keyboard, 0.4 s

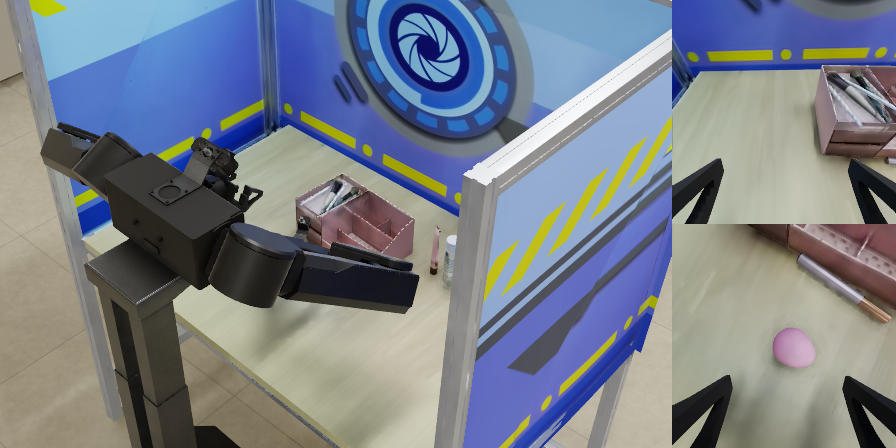R -82 1441 1597, 14 85 51, 96 1 -27, 86. L -224 1347 1812, 65 36 67, 71 1 -70, 97. Camera 1513, 0 63 78, 100 0 0

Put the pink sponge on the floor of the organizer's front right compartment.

R> d13 f35 w19 e1 x22
